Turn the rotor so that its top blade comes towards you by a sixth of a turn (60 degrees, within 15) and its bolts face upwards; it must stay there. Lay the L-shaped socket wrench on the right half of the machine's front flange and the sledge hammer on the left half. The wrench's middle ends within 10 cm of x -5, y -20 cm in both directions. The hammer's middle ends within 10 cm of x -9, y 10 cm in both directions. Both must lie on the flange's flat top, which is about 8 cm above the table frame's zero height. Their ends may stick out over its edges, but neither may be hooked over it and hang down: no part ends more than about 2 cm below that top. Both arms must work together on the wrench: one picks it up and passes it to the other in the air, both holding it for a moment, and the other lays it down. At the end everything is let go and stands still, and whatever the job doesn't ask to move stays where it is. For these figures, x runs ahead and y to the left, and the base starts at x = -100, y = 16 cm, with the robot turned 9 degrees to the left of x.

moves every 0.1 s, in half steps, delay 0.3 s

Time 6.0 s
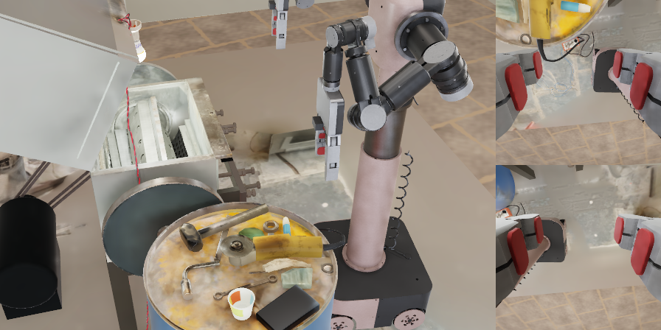C537 R526780828498600498490502600106e548727853 L555778618502600499489501599106e579724601 E500539

B518496493
B518496493
B519496493
B519496493
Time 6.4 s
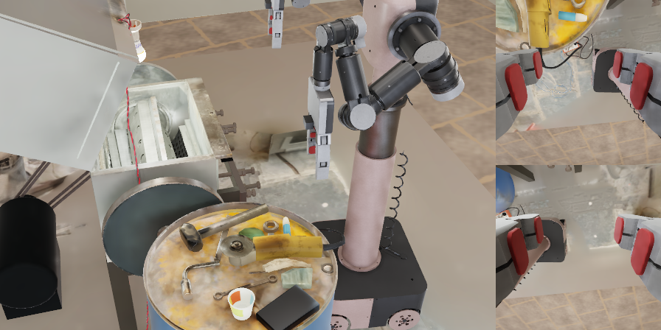C537 R522780830498600498492502600106e544727854 L547778619502600499491501600106e571724602 E500539

B519496493
B518496493
B518496493
B518496493
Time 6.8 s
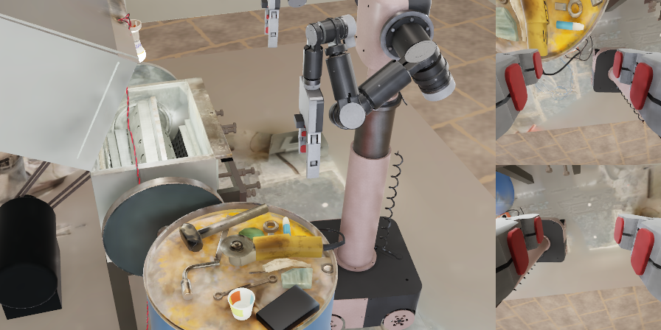C537 R518780831498600498493502600106e541727856 L541778621502600499492501600106e564724603 E500539

B518496493
B518496493
B518496493
B518496493
